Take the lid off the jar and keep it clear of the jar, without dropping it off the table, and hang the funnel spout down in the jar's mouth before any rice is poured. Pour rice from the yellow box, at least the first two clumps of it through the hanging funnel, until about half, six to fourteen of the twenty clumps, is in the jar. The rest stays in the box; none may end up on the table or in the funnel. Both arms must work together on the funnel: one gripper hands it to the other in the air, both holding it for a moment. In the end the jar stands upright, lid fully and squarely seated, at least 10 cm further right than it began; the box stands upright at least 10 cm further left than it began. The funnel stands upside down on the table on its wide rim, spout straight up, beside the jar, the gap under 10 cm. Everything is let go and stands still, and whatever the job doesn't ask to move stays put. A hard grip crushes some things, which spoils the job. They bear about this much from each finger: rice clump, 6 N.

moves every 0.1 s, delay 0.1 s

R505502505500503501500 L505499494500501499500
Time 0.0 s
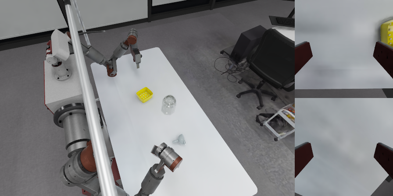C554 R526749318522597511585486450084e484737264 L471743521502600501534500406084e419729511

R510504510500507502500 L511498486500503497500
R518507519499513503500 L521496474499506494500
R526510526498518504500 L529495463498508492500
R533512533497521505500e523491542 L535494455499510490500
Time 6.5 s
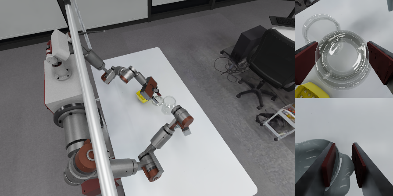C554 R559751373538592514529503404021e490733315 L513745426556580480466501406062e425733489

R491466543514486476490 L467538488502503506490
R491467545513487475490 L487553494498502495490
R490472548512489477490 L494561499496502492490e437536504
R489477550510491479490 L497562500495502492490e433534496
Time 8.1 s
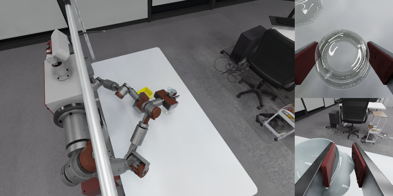C554 R549731427573538557561500421021e468745318 L501783422556579476460500408062e391752479

R500505500 L500500500500500500523
R499511501501500501490 L500500500500500500523
R499522501502500501490 L500500500500500500511
R498531501503500502490 Le495502491
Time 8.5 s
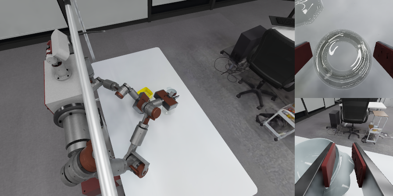C554 R548734427573537557561502421021e467745317 L501783422556579476460500408084e391752478

R498539500503500502490 L500493501e497501490
R498543500503500502490 L499486501
R498533500 L499473504
R499522500 L499461506
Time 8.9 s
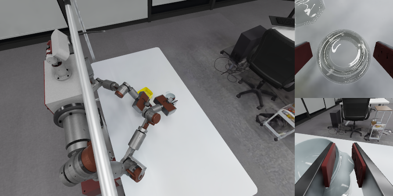C554 R548750428572537559561507421021e462749312 L500780423556580476461500408084e392752476

R500516500 L495465523500491506500
R500515499 L489473539500482512500
R500511499 L487486548500476514500
R500507500 L485498553500472515500e517493499
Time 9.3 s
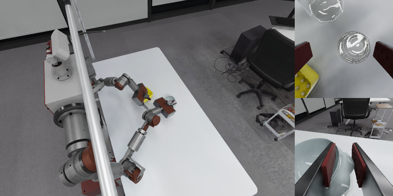C554 R548756428572536559561507421021e460750311 L496767434549586486479496402084e399750473

R500503500500500500522 L484503555501471511500e510496510
R499501500500500500522 L484503557504471507500
R499500500500500500508 L483505557504471501500
L483506557505471497500e481507516
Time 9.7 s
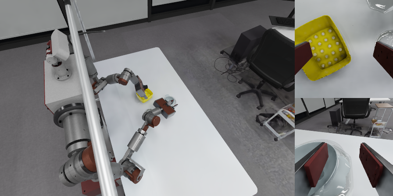C554 R548758428572537559561507421042e459750310 L490767459539592509525499403084e402748474

R500494500 L484506550504475495500e481506520
R500487500 L487505545504480494500
R499478494499496501500 L490504531503486496500
R497471489498492501500 L493503519502491497500
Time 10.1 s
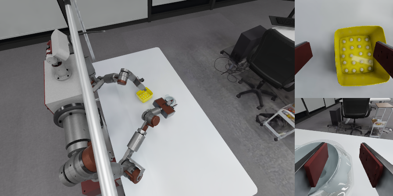C554 R546755427571538560562507422042e462749308 L485768479539588528557500418084e394751480

R494487473495483501540 L496502509501496499500
R488504459492473502540 L498501502e501499508
R490511451493471501522 Le502499509
R491511451495471500500
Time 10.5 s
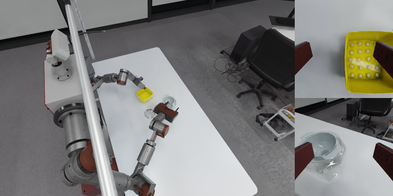C554 R542751415548545576584503445082e480743285 L483769483539586532562500422084e392751482

R493510456497475500500
R495507462499478500500
R496505474500485501500
R500503483500492501500e498496488
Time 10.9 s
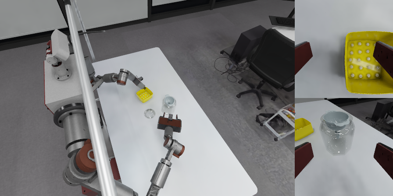C554 R537755398517547586598500480084e494729258 L483769483539586532562500422084e392751483

R498502493500496500500e495503497 Le501499506
Le501499506
hold
hold
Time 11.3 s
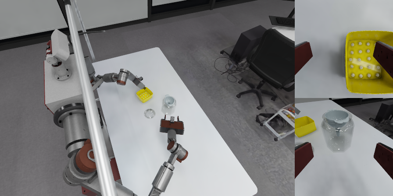C554 R538754396513547587599499485084e494727255 L483769483539587532562501422084e392751484

hold
L500505499500500500460
L500509499500500500460
L500516499500500500465
L500522498500500500481
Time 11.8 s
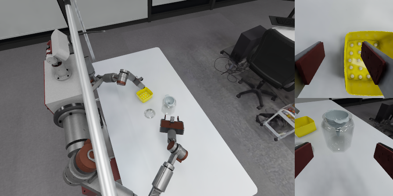C554 R538754396513547587599499485084e494727255 L484771483540586531562500422043e391751484

L499525497500500500493
L499525497
L499518498
L499512499
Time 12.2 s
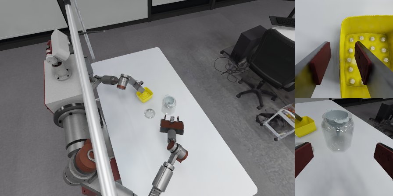C554 R538754396513547587599499485084e494727255 L484781481540586531562500421032e386753484

L500506500500500500469
L500502500500500500469
L500500500500500500488
hold
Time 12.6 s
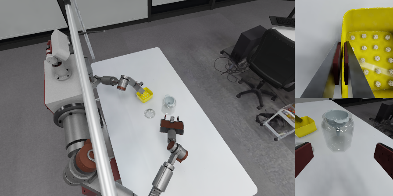C554 R538754396513547587599499485084e494727255 L484783481540586531562499422004e385753484

hold
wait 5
L500492500
L500484500
L500468500
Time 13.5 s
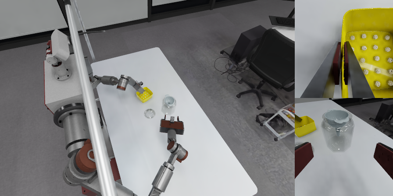C554 R538754396513547587599499485084e494727255 L483782482539586532562500422003e387753484

L500455500
L505445497499499501498
L510440494498498503498
L527448483491502500498
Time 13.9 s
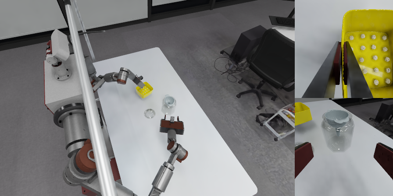C554 R538754396513547587599499485084e494727255 L484762481537588532563502422003e399749482

L541458474484505496498e548475496
L548472469481504498498e543473500
L552483467481504500498
L554487465481504501498
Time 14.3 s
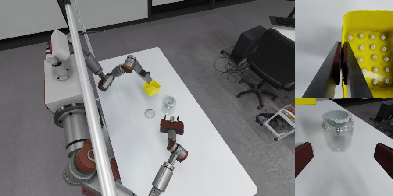C554 R538754396513547587599499485084e494727255 L501747470539592508558482421003e419738478

L553489465481504502498e536469503
L551489461478502502498e531471508
L549490460476500502498
L536494455472494501498
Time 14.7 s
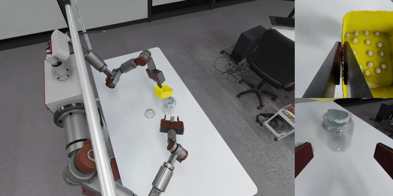C554 R538754396513547587599499485084e494727255 L523743453536591477557460428003e432727476

L524496451468488500498e495505488
L509502453467486501498e481519491
L498505459468486502498
L495507470471490503498
